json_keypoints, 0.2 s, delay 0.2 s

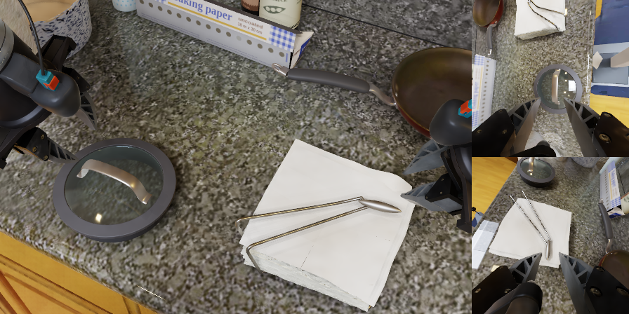R 588 -121 113, 10 53 -84, 98 10 18, 27. L 482 242 141, 27 -21 -94, -96 3 -29, 39. Camera 184 -76 602, 58 24 -78, 38 -92 0
{"right": {"points": [575.3, -184.9, 213.5, 564.8, -123.1, 108.5, 610.6, -118.6, 117.1]}, "left": {"points": [448.8, 267.0, 253.5, 453.1, 242.5, 132.4, 510.0, 240.7, 149.3]}}

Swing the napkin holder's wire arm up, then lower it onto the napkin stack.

{"done": true}
